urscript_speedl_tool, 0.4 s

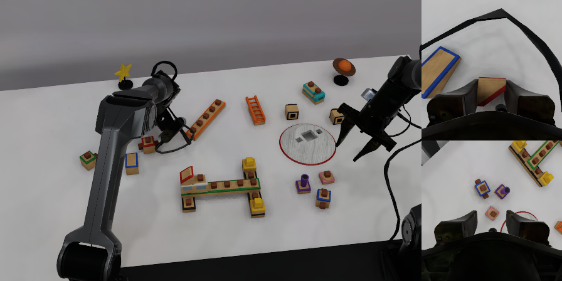R 313 898 808, -39 92 -9, -74 -25 63, 44. L -188 1026 1018, -35 86 36, 72 0 70, 32. Camera 1047, 0 73 68, 100 0 0

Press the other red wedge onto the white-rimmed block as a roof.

speedl(in_tool([0.000, 0.000, 0.000, 0.00, 0.00, 0.00]), a=5) # right
rq_move(142) # right
speedl(in_tool([0.027, 0.003, -0.050, -0.03, -0.09, -0.06]), a=5) # left
rq_move(255) # left
